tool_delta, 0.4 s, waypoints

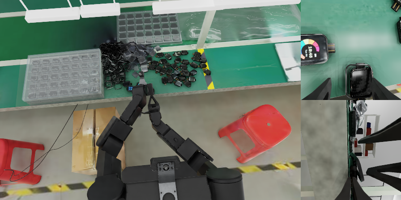R -10 1162 497, -17 0 99, 1 -100 0, 2. L -33 1132 536, 23 86 45, 96 -26 2, 47. Camera 1165, -1 92 38, 100 2 0

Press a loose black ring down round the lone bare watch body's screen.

R500500500500500500498 L496507512499499500501
